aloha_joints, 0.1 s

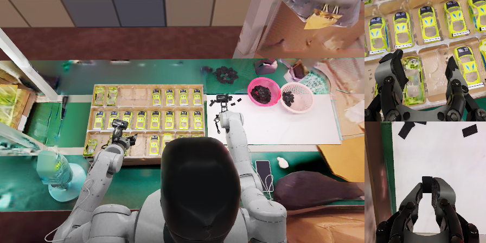R joints -56 -82 79 -76 -81 9 70, 566 -231 77, 50 -1 -86, 0 -100 1, 15. L joints 96 -48 -88 -125 50 11 -51, 426 279 185, 73 -17 -67, -22 -98 0, 65. Camera 29 29 1281, 39 -2 -92, -3 -100 1
[1.680, -0.835, -1.530, -2.175, 0.880, 0.189, -0.885, 0.54, -0.974, -1.427, 1.380, -1.335, -1.417, 0.162, 1.222, 0.12]

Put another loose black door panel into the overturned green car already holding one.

[1.680, -0.835, -1.530, -2.175, 0.880, 0.189, -0.885, 0.53, -1.038, -1.384, 1.385, -1.511, -1.399, 0.118, 1.236, 0.00]
